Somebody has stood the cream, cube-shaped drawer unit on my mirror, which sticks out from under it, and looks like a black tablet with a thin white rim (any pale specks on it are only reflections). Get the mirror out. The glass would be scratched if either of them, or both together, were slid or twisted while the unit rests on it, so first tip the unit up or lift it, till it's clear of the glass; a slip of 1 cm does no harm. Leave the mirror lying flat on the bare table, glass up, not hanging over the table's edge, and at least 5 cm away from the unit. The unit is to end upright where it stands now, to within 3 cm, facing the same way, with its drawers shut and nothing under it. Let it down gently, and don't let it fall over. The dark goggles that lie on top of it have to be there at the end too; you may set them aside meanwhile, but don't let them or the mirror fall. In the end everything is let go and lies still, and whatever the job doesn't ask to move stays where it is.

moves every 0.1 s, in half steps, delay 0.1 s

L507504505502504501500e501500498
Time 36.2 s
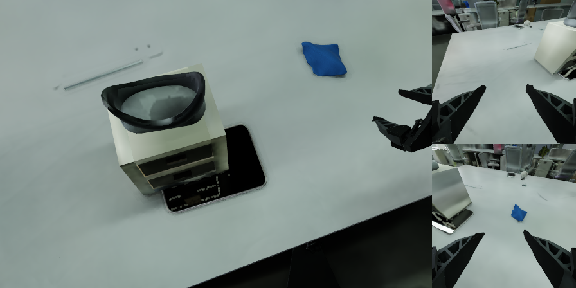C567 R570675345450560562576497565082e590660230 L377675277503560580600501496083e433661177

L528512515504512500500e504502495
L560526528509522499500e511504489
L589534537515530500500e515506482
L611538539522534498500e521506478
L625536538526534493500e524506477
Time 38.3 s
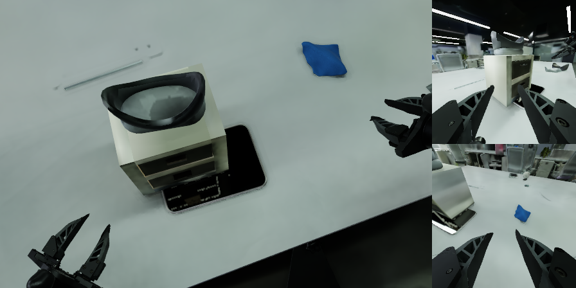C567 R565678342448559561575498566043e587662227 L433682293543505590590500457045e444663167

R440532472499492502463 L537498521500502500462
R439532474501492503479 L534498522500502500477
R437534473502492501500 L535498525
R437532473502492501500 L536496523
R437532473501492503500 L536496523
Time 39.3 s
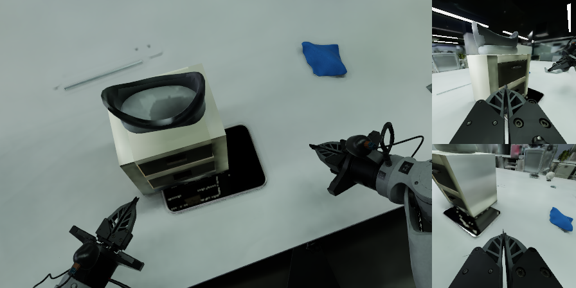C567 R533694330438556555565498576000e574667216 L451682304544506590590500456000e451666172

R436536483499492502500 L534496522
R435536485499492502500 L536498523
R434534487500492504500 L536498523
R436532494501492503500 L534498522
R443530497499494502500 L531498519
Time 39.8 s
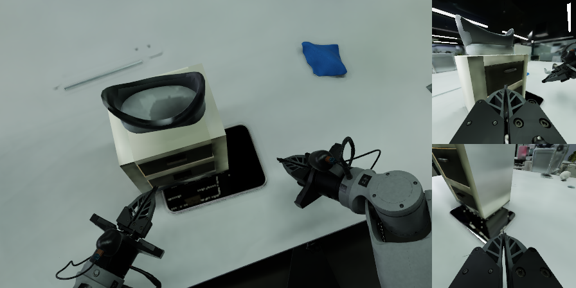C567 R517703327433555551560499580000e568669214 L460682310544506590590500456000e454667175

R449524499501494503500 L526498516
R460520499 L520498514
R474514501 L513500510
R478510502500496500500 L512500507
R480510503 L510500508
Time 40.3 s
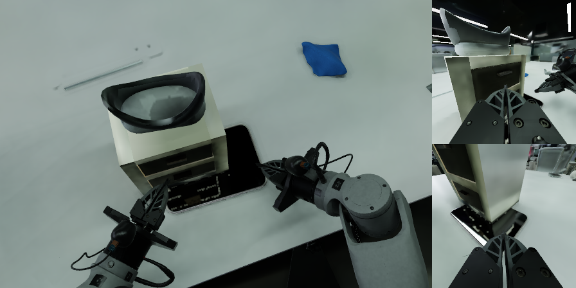C567 R508707327431554549558500582000e564669216 L464682312544506590590500456000e456668177

R480508503 L510498508
R484506502499498502500 L508500507
R486506503 L507500505
R489506502 L505500504
R487506501 L505498504
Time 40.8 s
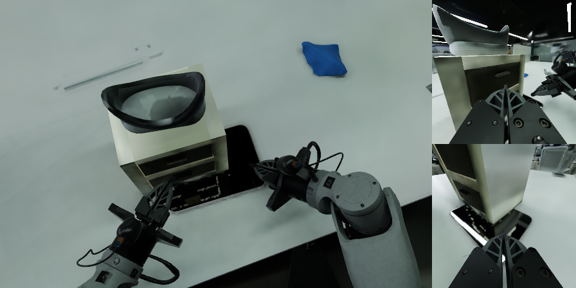C567 R505709328430553547556500583000e563669218 L466682313544506590590500456000e457668178

R487506501 L507498505
R489504500502498501500 L505500504
R493500502 L503500503
R497500501
hold
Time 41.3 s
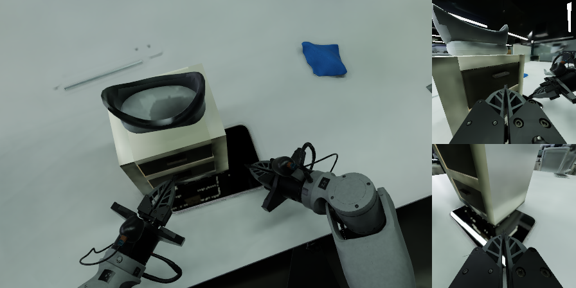C567 R503710328429553547555500583000e562669218 L468682314544506590590500456000e457668179

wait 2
R496502505 L504498512
R491506507 L508496523
R487506510 L507492526
R488508508 L504490523
R488508508 L500488515
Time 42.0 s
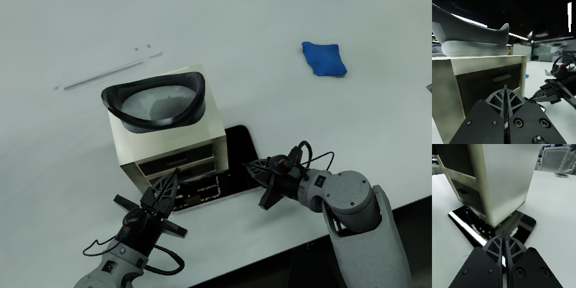C567 R501711329429553547555500583000e561669220 L469681318544506590590500456000e458668182

R488508508 L499484508
R488508508 L498486506
R488508508 L497484507
R488510508 L496486511
R490510509 L494484515
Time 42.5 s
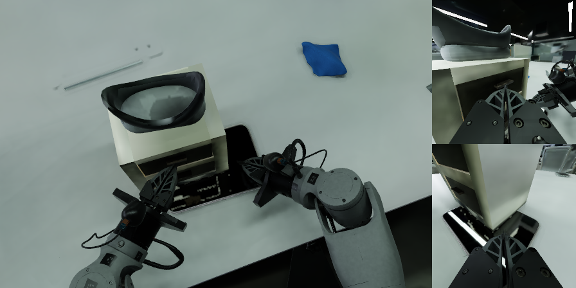C567 R498713331429553547555500583000e559669222 L468679320544506590590500456000e457668184

R493514506 L493482519
R494514504 L493484519
R496514500 L495482517
R497512501 L496484516
R500508500 L496486511
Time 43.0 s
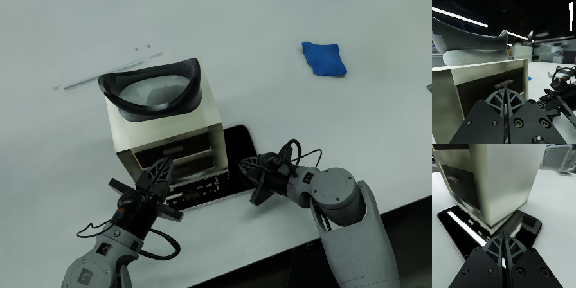C567 R497717332429553547555500583000e558669224 L467676324544507590590500456000e456668188

R500506500 L496484509
R503508499 L496484511
R503510497 L496484511
R506514496 L496484509
R507518494 L498484510
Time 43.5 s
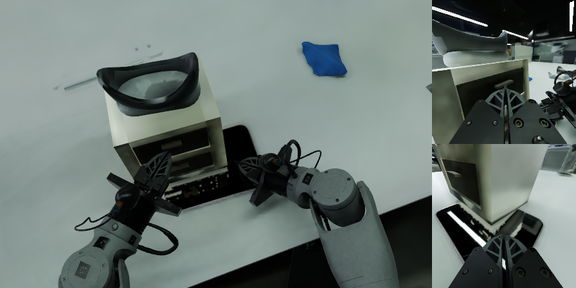C567 R497717332429552547555499583000e558669224 L466675326544507590590500456000e455668190

R507518494 L500486506
R507516494 L499488504
R507516494 L499490502
R507516494 L499490502
R507516494 L499490502
R507516494 L499490502
R507516494 L499490502
R507516494 L499492502
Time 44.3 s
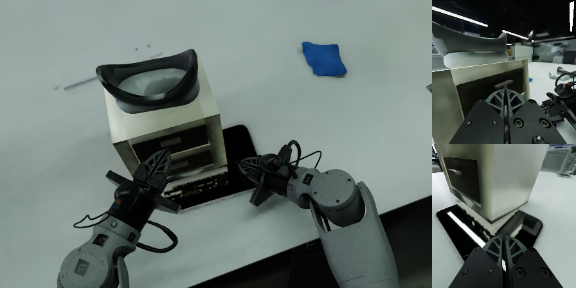C567 R497717333428551548555499584000e558669224 L466674327544507590590500456000e455668191

R507516494 L500494500
R507516494
R507516494
R507516494
R507516494
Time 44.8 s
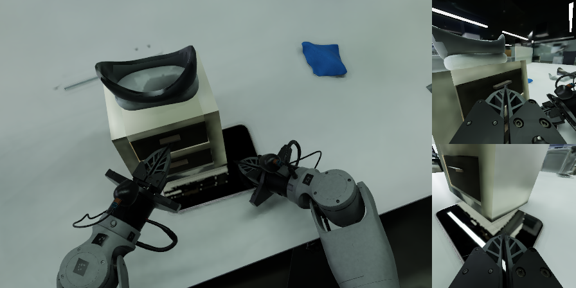C567 R497717333428551548555499584000e558669224 L466673327544506590590500456000e455668191

R515516495
R523518496496504499500
R541518499497506497500
R554518500495508496500
R568518501495510496500
R574518499497510497500
R577518500497510497500
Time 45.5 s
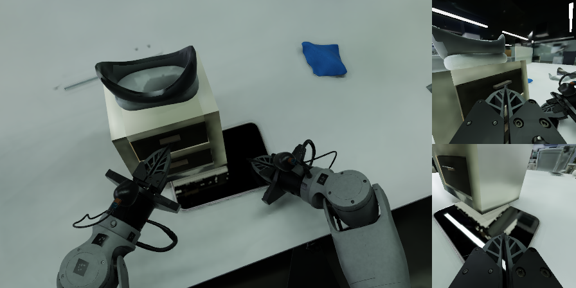C567 R507717334431551552560499580000e561669222 L466673327544506590590500456000e455668191

R575518499495510496500
R575518499495510496500
R575518499497510497500
R575518499497510497500
R575518499494510498500
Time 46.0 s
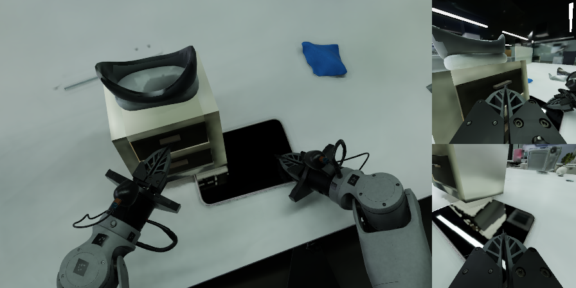C567 R522717336435551556565499576000e566669220 L466673327544506590590500456000e455668191

R575518499494510498500
R575518499497510497500
R574518499497510497500
R574518497494510498500
R574518497494510498500
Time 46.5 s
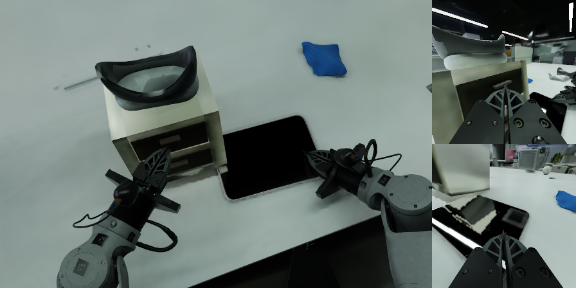C567 R538717338439551561570499571000e570668220 L466673327544506590590500456000e455668191

R574518499494510498500
R572518498496510499500
R570518497496510499500
R547518495494508498500
R541518494494506498500
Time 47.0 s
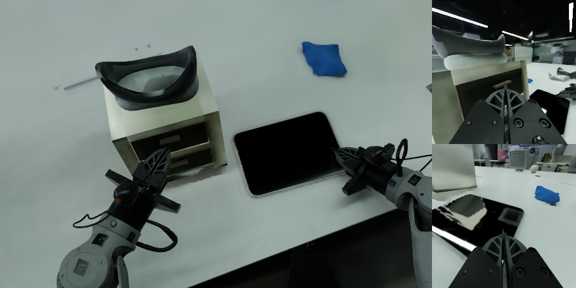C567 R554717340444551565576500565000e575667220 L466673327544506590590500456000e455668191

R541518494496506499500
R545518494497506497500
R535518492494506498500
R531518493494504498500
R527518491494504498500
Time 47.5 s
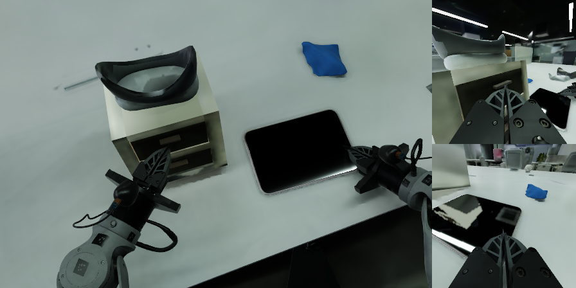C567 R560717340446551567578499563000e577667221 L466673327544506590590500456000e455668191

R524518492494504498500
R521518491
R523518492
R523518492496504499500
R518518492
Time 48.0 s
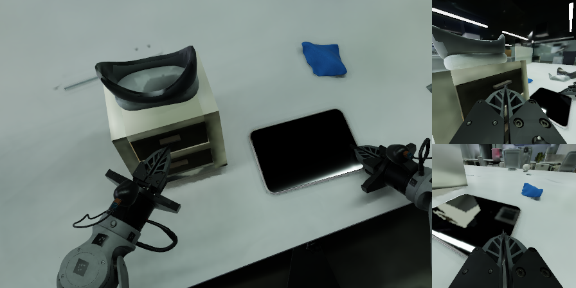C567 R564717341447551568579499562000e578666221 L466673327544506590590500456000e455668191

R512518492
R508518490
R508518490
R508518490
R508518490
R508518490
R508518490
R508518490
R507508492 L501504496
R506496496 L503508493
R507480492 L505514487
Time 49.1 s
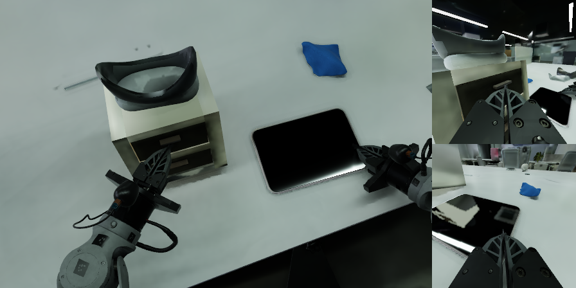C567 R565717341448552568579500561000e578666221 L466674326544506590590500456000e455668190

R505466491 L505516481
R511450487501500498540 L506520479
R514442480500500500540 L505520481
R520442476500500500540 L505518483
R522450476501500498540 L503516486
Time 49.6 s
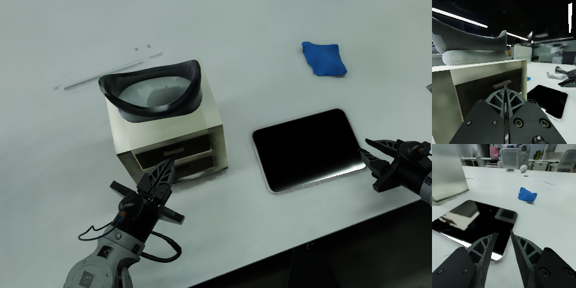C567 R568705337448553567580501561043e580666216 L468678322544506590590500456000e457668186

R517466483501500498539 L503510493
R514474482500500500524 L502508494
R514476482500500500508 L502506494
R515478484 L502506494
R511484487 L501504496
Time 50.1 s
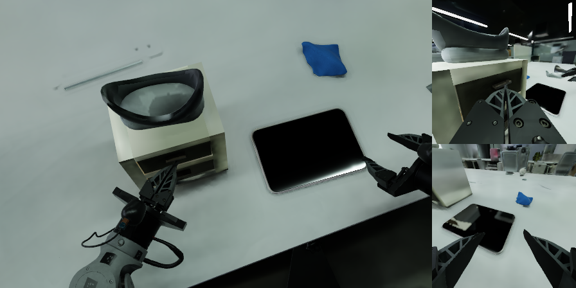C567 R571698333449553568580500560081e582665212 L468680320544506590590500456000e457668184

R509488488 L501504496
R508490490 L501504498
R508490490 L501506498
R508490490 L501506498
R507492494 L501506498
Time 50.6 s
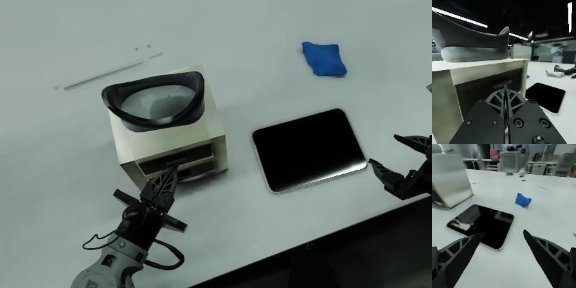C567 R573696330449553568580500560081e583665210 L469680320544506590590500456000e457668184

R503496497 L501508498
L501512498
L501512498
L501512498
L503510499
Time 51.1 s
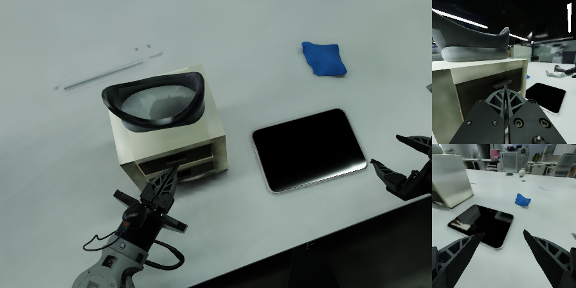C567 R573695330449553568580500560081e583664210 L468681319544505590590501456000e457668184

L503510499
L503510499
L503510499
L503506499
L500504500
hold
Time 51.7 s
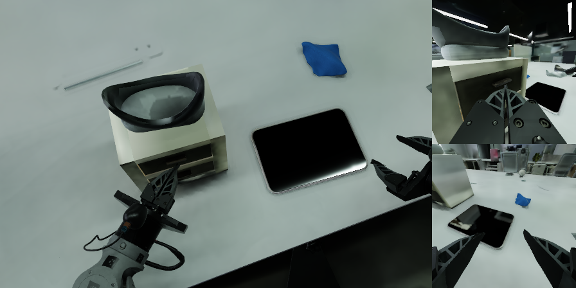C567 R573695330449553568580500560081e583664210 L469682319544505590590500456000e458668183

L501504486
L503506471
L499504448500502500540
L491496430500502500540
L489496451500500500540
